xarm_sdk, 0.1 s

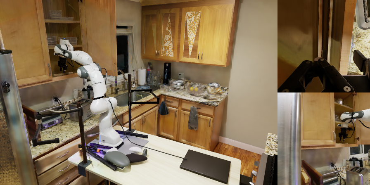R 678 -165 558, 28 -2 -96, -95 14 -28, 49. Camera -994 1187 959, 46 -83 -31, -88 -48 0
arm.set_servo_cartesian([678.5, -164.9, 557.9, -163.8, 1.0, -98.0])
arm.set_gripper_position(486)

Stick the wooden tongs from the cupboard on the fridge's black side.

arm.set_servo_cartesian([691.9, -177.6, 560.6, -162.9, 0.1, -98.8])
arm.set_gripper_position(485)
